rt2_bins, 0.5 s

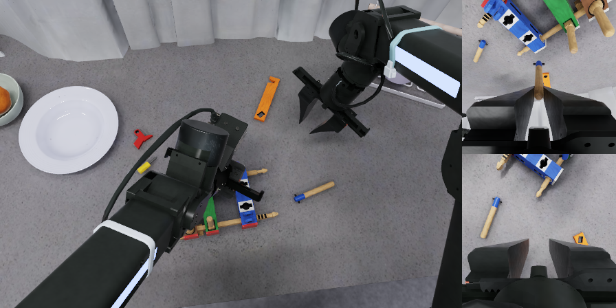R 415 -236 140, -4 35 -94, 88 46 13, 27. L 368 -53 166, 39 -42 -82, 71 70 -2, 11. Camera 157 6 756, 36 -11 -92, -29 -96 1

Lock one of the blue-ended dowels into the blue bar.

0 129 121 128 128 128 128 176 125 117 127 150 158 186 255
